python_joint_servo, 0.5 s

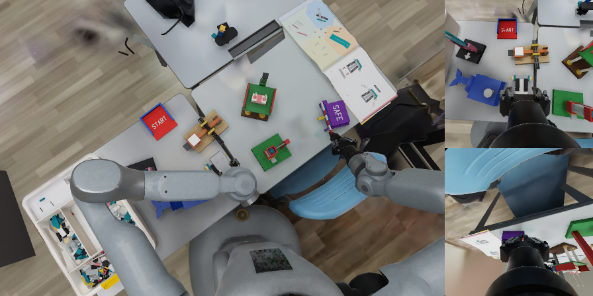R joints 51 30 -143 111 -76 -22 -22, 437 -346 32, 65 11 -75, -17 99 0, 5. L joints 157 61 -97 -118 -155 -40 -77, 340 79 62, 22 14 -97, 54 -84 0, 72. Camera 257 85 1165, 14 -2 -99, -10 -100 0
right.servo_j([0.891, 0.531, -2.491, 1.941, -1.318, -0.392, -0.379])
right.gripper.move(0.005)
left.servo_j([2.748, 1.064, -1.698, -2.062, -2.697, -0.698, -1.351])
left.gripper.move(0.072)

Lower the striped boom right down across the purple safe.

right.servo_j([0.889, 0.524, -2.486, 1.943, -1.323, -0.388, -0.382])
right.gripper.move(0.024)
left.servo_j([2.765, 1.065, -1.688, -2.040, -2.691, -0.679, -1.332])
left.gripper.move(0.073)
